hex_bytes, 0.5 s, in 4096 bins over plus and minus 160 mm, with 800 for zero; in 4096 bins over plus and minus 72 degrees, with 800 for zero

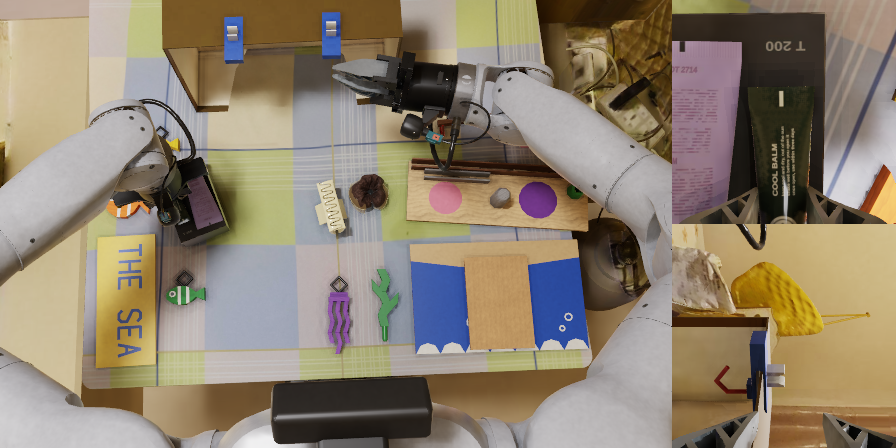R 7 854 399, -98 -1 19, 1 -100 1, 24. L -262 1051 281, 1 100 0, -93 1 -38, 17. Camera 1116, 0 98 22, 100 0 0

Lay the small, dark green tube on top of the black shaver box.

800800800800800800B547FE7FD84E7F77FD80C9C2
